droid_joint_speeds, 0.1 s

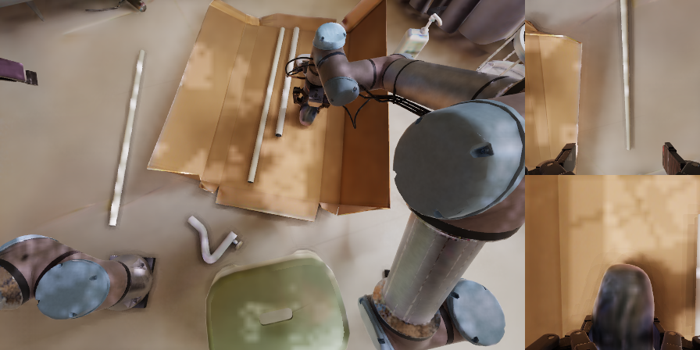R joints 104 -57 92 -128 -91 23, 616 -136 36, 5 -1 -100, 14 99 0, 59. L joints 72 -127 112 -103 -80 -15, 371 488 431, 50 2 -86, -1 100 1, 88. Camera 76 1 756, 35 4 -94, 5 -100 -2

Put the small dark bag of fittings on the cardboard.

[0.01, 0.00, -0.01, 0.01, 0.00, 0.01, 0.78, 0.00, 0.00, 0.00, 0.00, 0.00, 0.00, 0.00]
